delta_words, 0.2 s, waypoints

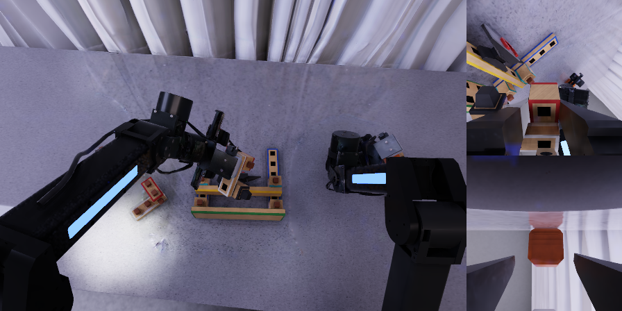R 415 675 301, 92 28 26, -27 0 96, 64. L -10 555 256, 72 68 14, 36 -54 76, 31. Camera 709, -2 91 42, 100 2 0

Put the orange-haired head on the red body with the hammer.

R right 6 down 3 away 5 ccw 1 open 1 L right 0 tipaway 0 close 14
